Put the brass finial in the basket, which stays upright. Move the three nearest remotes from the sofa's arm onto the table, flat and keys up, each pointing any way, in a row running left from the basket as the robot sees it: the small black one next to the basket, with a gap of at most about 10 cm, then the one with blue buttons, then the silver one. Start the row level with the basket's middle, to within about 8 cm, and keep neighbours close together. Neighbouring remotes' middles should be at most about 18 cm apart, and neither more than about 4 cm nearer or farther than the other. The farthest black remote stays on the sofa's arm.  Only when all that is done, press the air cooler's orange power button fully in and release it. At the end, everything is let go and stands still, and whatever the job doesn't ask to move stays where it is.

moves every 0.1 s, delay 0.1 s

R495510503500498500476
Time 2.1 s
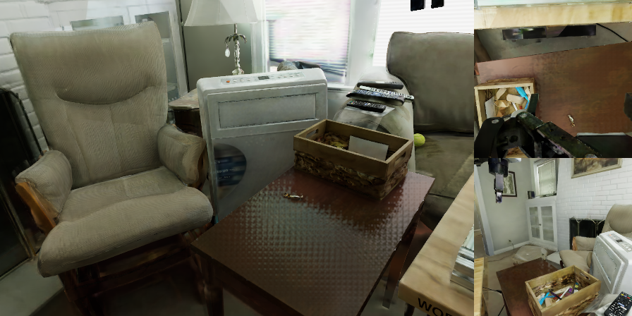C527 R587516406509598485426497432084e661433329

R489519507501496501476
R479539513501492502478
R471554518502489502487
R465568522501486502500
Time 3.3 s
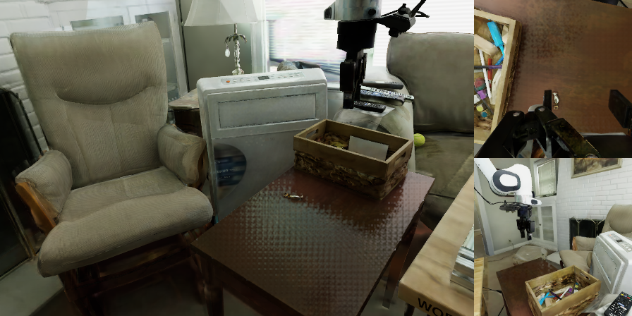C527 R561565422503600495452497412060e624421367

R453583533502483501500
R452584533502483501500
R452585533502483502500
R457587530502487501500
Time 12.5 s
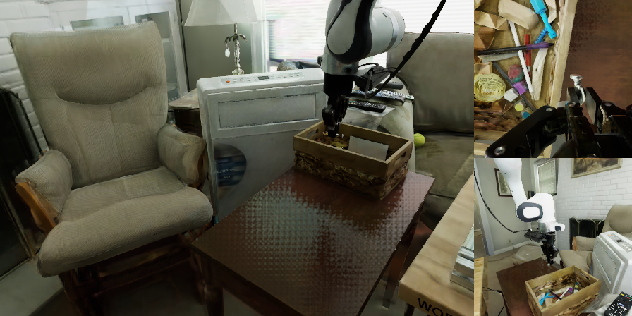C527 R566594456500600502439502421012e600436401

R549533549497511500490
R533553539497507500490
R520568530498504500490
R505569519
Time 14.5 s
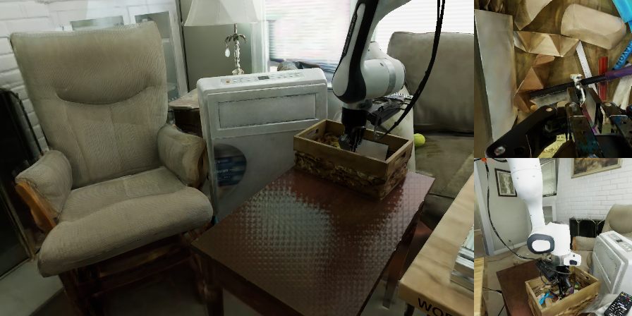C527 R583625473501600500430500428016e600461425

R499502501500501501512
hold
hold
hold
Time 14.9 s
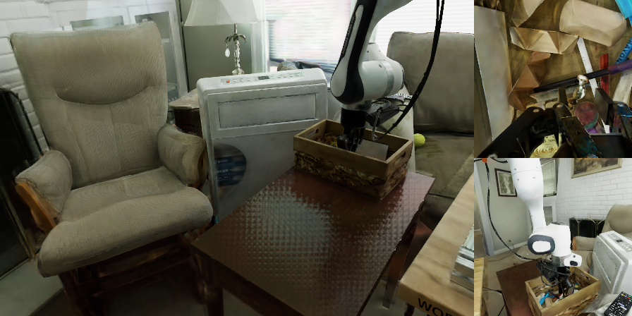C527 R583626473500600500430500429032e600462426

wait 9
R500488499500499499500
R500477499500498499500
R501454500500496499500
R502433499499495499500
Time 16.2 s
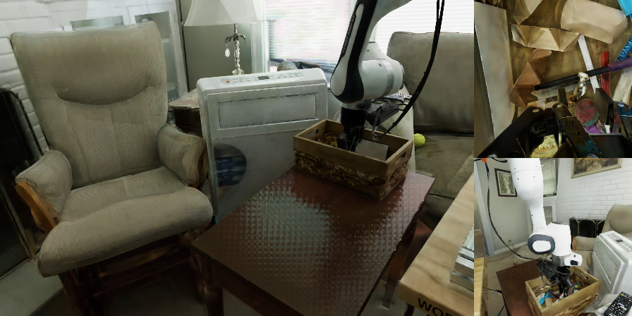C527 R582624474499600501430500429032e601460425

R508416503498494499500
R515406508498493498500
R527411521498493498534
R536421532498493498534
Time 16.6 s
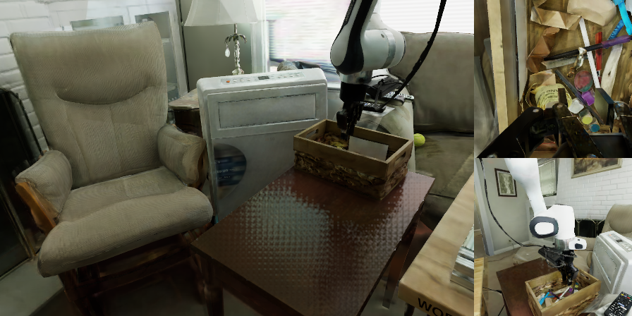C527 R582604480498600501434500425033e606448417

R546442545498493498531
R550460556498492497522
R550477565498492497514
R548488570498492497505
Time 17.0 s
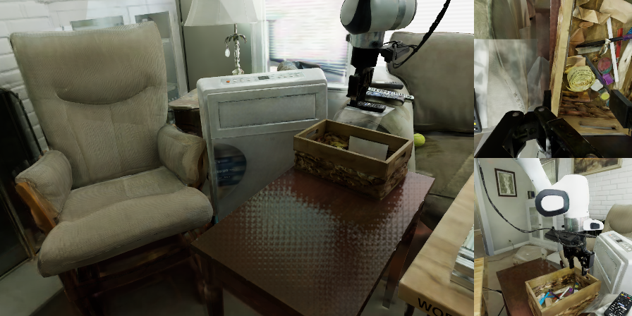C527 R593585494497600502439500421063e614440412

R546499574498493497500
R545508576498493497500
R537522565497495497500
R529533553497496497500
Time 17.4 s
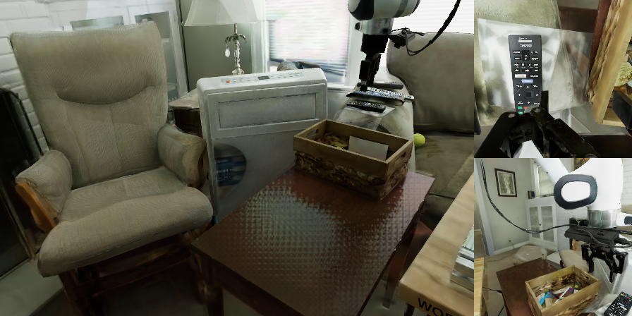C527 R606581514497600502443500418066e619445419

R517535535497497497500
R508533521498498497500
R502522511498499497500
R500510507498499497500
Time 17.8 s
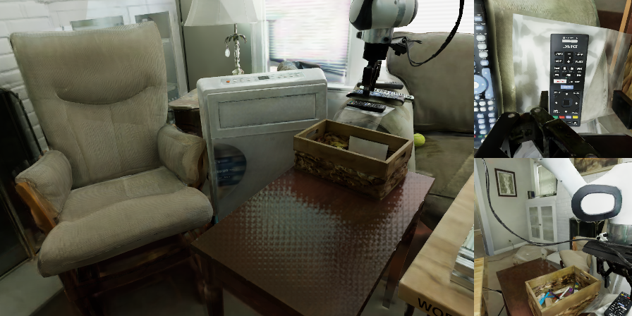C527 R612590524498600501445499417066e621455428

R500502505499499497500
R500499503
R501499501499499497500
R501500500498499497500
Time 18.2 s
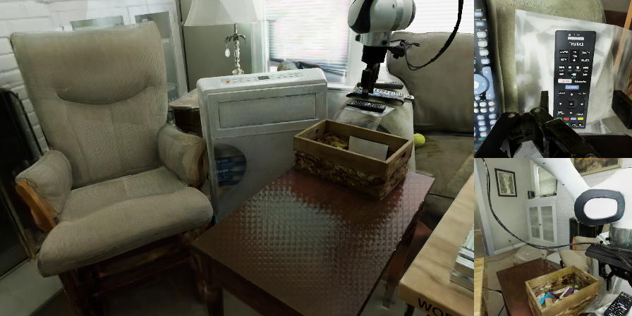C527 R612592526498600501445500417066e620458429

hold
hold
R502502501
R502502500
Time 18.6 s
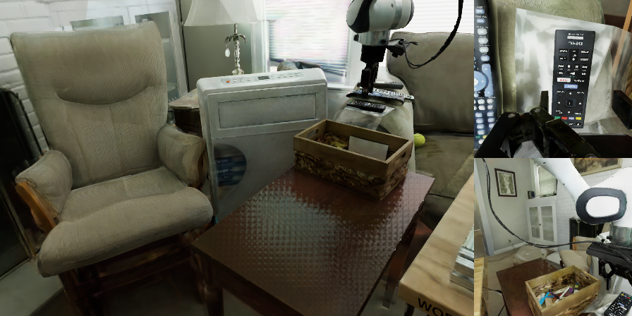C527 R611591526499600500447499415066e620458429

R502502500
hold
hold
hold
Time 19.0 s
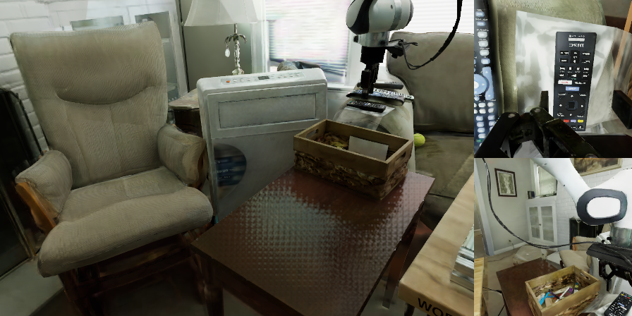C527 R612592526500600499446500416066e620459430

hold
R500501501500501501500
R501503502
R501507502500502501500
R501510503500503501500
R501515502
R500519503
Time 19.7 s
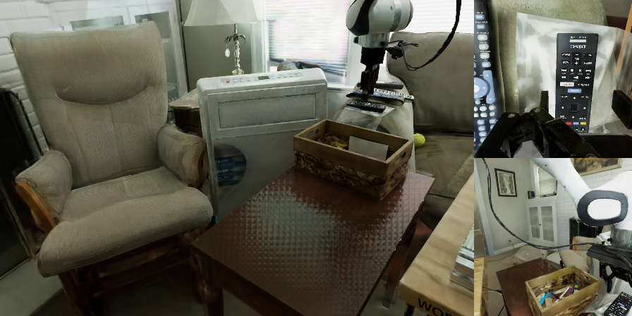C527 R612593526501600499444500417066e620460430

R499520503
R499521504
R499517505
R498514506
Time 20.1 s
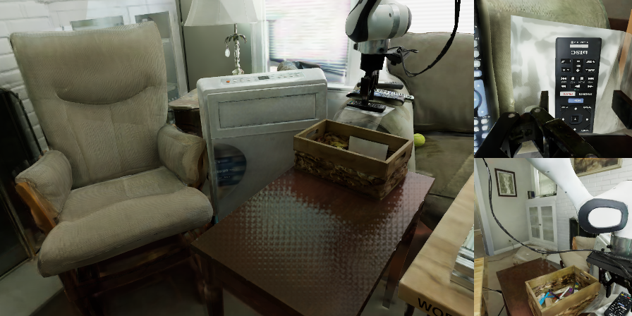C527 R613599525501600497444499417066e619463432

R498509506503500501500
R498506506503500502500
R498504505503500502500
R498502504
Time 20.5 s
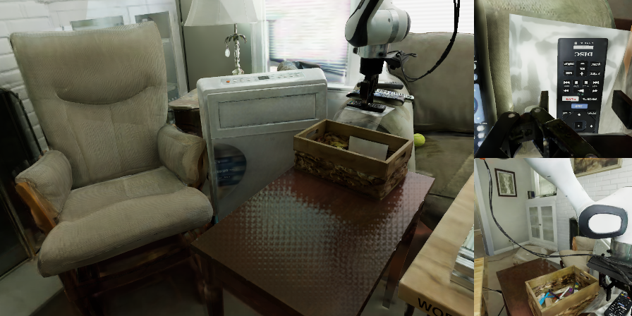C527 R613602526501600498444499417066e619465433

R498502504
R498501504
R498501503502500502460
R498501502501500502460
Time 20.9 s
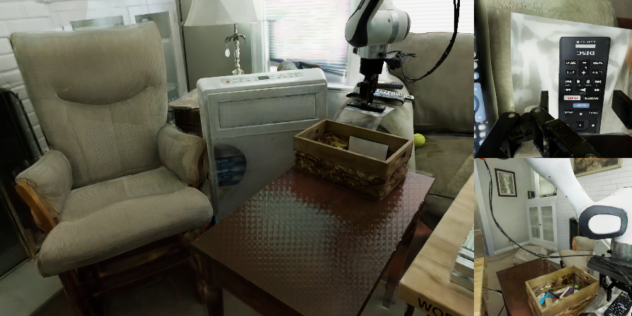C527 R613602526501600499444500417065e619465433

R498501501501500502460
R498501500500500502460
R498501499500500501460
R498501499500500501460
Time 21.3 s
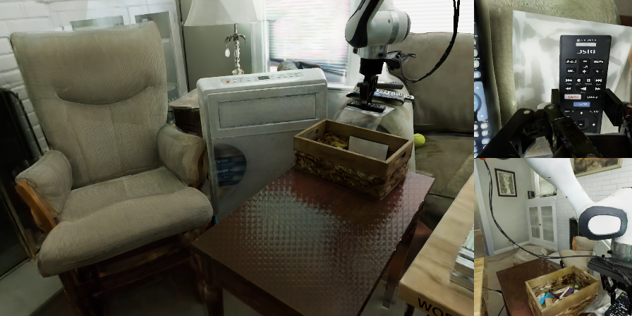C527 R613602527501600500443500418046e619465433

R498501499500500501460
R498501499
R499501499
R499501499
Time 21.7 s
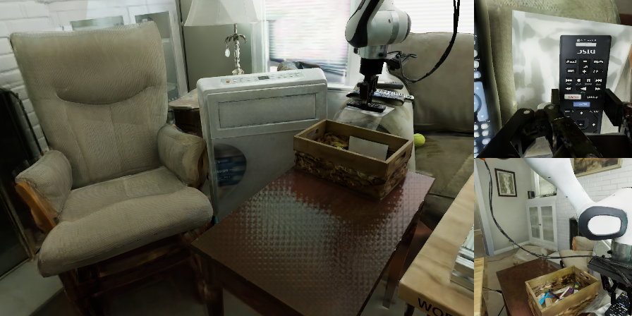C527 R613602527500600500443500418046e619465433

R499501498
R499501498
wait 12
R499489498
R499478498
R491462486499501500490
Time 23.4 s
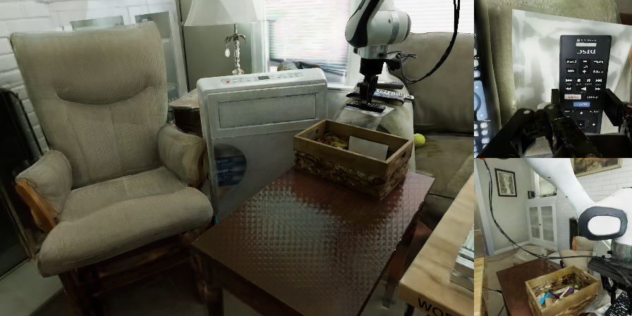C527 R612602527500600500443500418046e619464433

R484446473499502499490
R472449451499504498490
R463457432498506498490
R457469419498507497490
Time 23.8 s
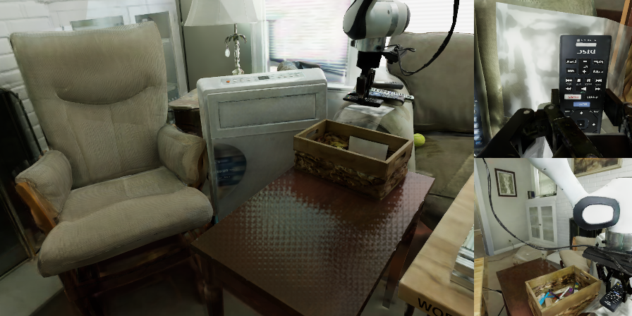C527 R606594521499600500443499418046e618458429

R457479415499507497490
R459483415500507496490
R461484417500508496490
R463484420501508496490
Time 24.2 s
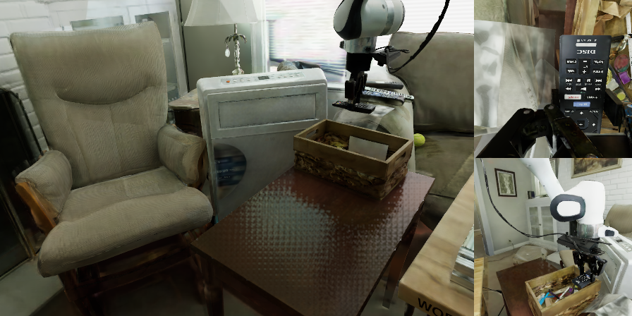C527 R590592498499600497440497420046e611446418

R464483423501507496490
R464482425501507496490
R464483427501507496490
R463487428502507497490
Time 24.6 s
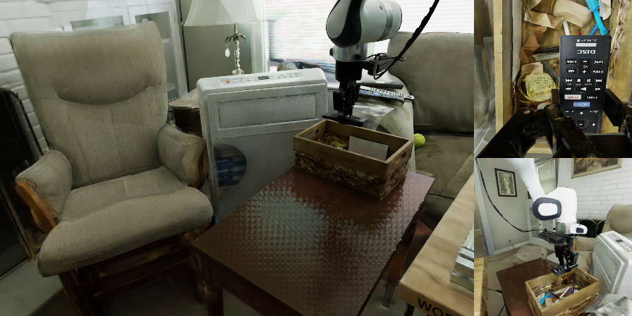C527 R576593473501600495436497423046e606439408

R461491429502507497490
R462505433502506497490
R463517437502506497490
R469537449502505498490
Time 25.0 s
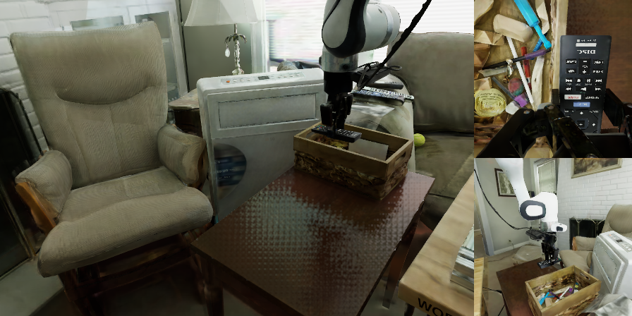C527 R563594450502600495433498426046e600436400

R474554461502504498490
R483568478502503498490
R489576490501503498490
R493570502501503499490
